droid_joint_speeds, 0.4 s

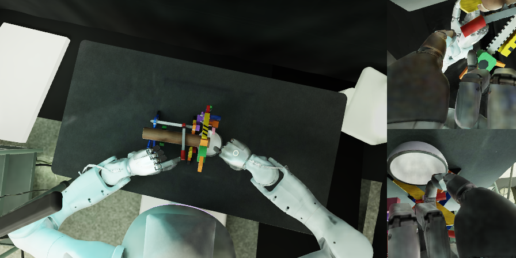R joints 93 -62 -26 112 -116 -6 7, 355 -97 105, 2 27 -96, -72 -67 -20, 0, tips -41 -93 190, -40 -96 191, -27 -79 96, -7 -82 91, 12 -87 82. L joints 16 -64 41 116 -131 -47 17, 305 61 195, 33 -81 -49, 52 -27 81, 30, tips -51 75 195, -50 114 195, -26 78 96, -7 82 92, 11 86 82. Camera 381 10 1287, 4 1 -100, 16 -99 0

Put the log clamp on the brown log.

[0.13, 0.00, 0.06, 0.03, 0.14, 0.19, 0.08, 1.00, 0.000, 0.000, 0.000, 0.000, 0.000, 0.000, 0.000, 0.000, 0.000, 0.000, 0.000, 0.000, 0.000, 0.000, 0.000, -0.03, 0.01, 0.12, 0.02, -0.05, 0.12, 0.11, 0.65, 0.000, 0.000, 0.000, 0.000, 0.000, 0.000, 0.000, 0.000, 0.000, 0.000, 0.000, 0.000, 0.000, 0.000, 0.000]
